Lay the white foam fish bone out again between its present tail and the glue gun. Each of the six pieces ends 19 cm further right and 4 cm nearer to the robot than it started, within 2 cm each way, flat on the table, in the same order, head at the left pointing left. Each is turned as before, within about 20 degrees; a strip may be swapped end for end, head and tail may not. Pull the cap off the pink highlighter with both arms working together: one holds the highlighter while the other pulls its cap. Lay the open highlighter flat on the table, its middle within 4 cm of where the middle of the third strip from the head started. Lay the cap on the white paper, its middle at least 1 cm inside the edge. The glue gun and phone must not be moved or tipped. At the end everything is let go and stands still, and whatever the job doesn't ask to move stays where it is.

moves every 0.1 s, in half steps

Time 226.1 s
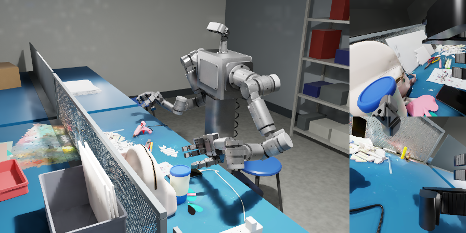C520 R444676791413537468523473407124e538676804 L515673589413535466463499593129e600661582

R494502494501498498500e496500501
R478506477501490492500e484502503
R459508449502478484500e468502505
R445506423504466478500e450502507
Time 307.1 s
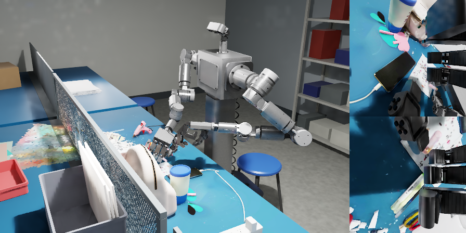C520 R480705647483598494566516574005e503653768 L517678629486598487405482473025e646658616

R500500500500500500506
R500500500500500500506
R500500500500500500506
R500500500500500500506
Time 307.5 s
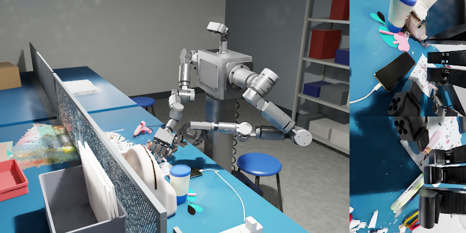C520 R480705647483598494566516574005e503653768 L517678629486598487405482473025e646658616

R500500500500500500505
R500500500500500500505
R500500500500500500506
R500500500500500500506
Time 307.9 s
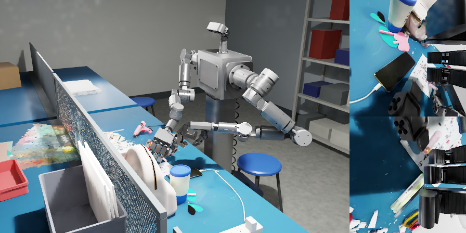C520 R480705647483598494566516574005e503652768 L517678629486598487405482473025e646658616

R500500500500500500505
R500500500500500500505
R500504500500500500506e501500498
R497516501500502500506e504496495
R495524502502502501506e506494489
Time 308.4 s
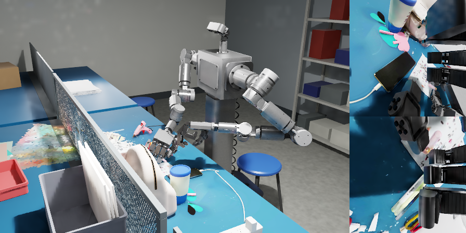C520 R479708647484599494567515573005e503652767 L517678629486598487405482473025e646658616

R498522499501500503506e507492488
R503516499499498502506e506492489
R501510498499498502505e503496492
R500504500499498502505e501498496
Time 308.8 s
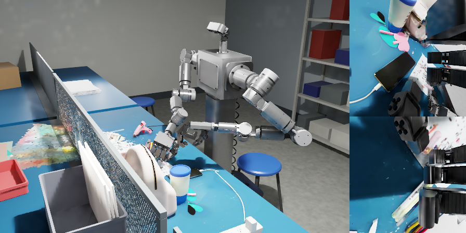C520 R480711647484598494566515574005e504651765 L517678629486598487405482473025e646658616

R500498500499500502506
R500500500500500500506
R501500498500500500505
R498500499500500500505
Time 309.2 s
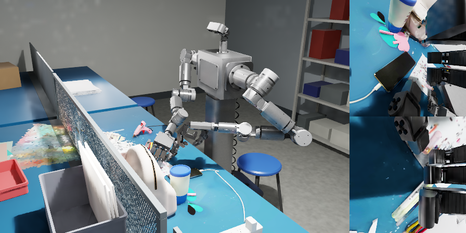C520 R480711647483598494566516574005e504651765 L517678629486598487405482473025e646658616

R500498500500500500514
R500496500500500500514
R500496500501500498514
R500494500500500500510e517514506
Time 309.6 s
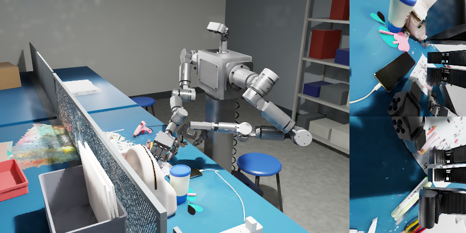C520 R479710647483598494566516574019e504651765 L517678629486598487405482473025e646658616

R500486500500500500507e524522511
R503478499
R505486498
R504496499
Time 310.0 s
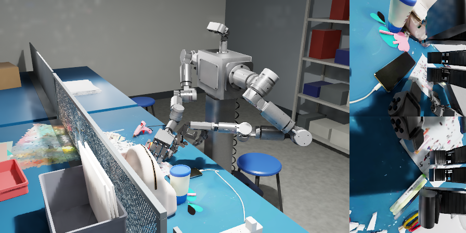C520 R480707647483598494566516574024e506654767 L517678629486598487405482473025e646658616

hold
hold
hold
R496498499e500500500
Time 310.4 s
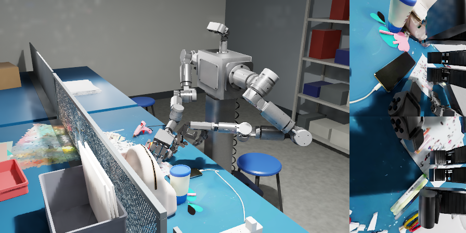C520 R480707647483598494566516574024e506654767 L517678629486598487405482473025e646658616

R489492500497502501500e497502503
R482482504495506502500e492504510
R474474508495508502500e486506514
R471468511494508500500e481506517
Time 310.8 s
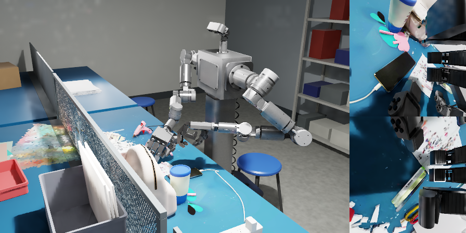C520 R476703648481598491569519570024e504655770 L517678629486598487405482473025e646658616

R467462514494508500500e477508522
R466460517495508502500e476506525
R472456519494508500500e473506526
R476458525496508499500e472506530
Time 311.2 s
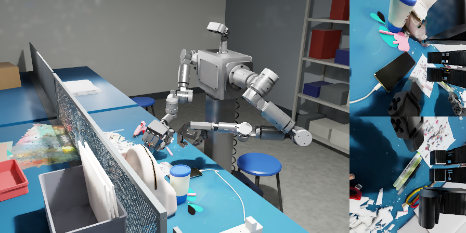C520 R469693652479597489572523565024e499656775 L517678629486598487405482473025e646658616

R483460528496506499500e469504531
R493460530e469504533
R501464532501500498500e471502534
R511468534504498495500e471500532
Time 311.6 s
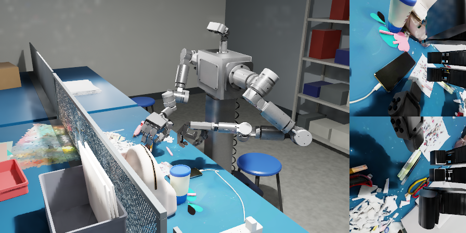C520 R468686657479597488573524564024e494657781 L517678629486598487405482473025e646658616

R517472534506494496500e472498530
R526474535506492496500e471498532
R528478534506492496500e475496529
R531482532505490498500e478496526
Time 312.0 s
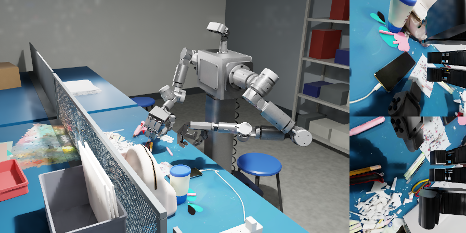C520 R473679665482598491570519569024e488656788 L517678629486598487405482473025e646658616

R530486530505490498500e480496525
R525490526505492498500e485496518
R519492518504494499500e489498513
R513496511e495498507
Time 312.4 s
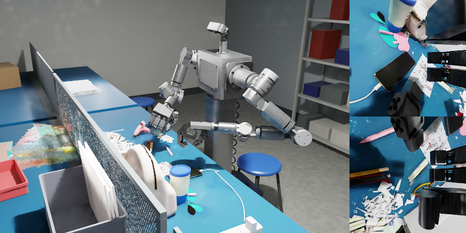C520 R478677670483598493566516573024e485656791 L517678629486598487405482473025e646658616

R505498504e499500504
hold
hold
hold
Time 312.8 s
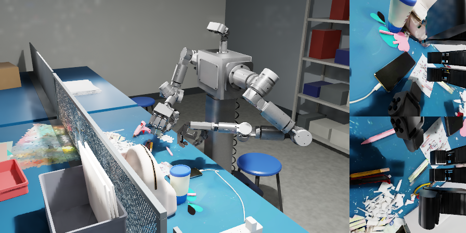C520 R478677670483598494566516573024e485656791 L517678629486598487405482473025e646658616

hold
hold
hold
hold
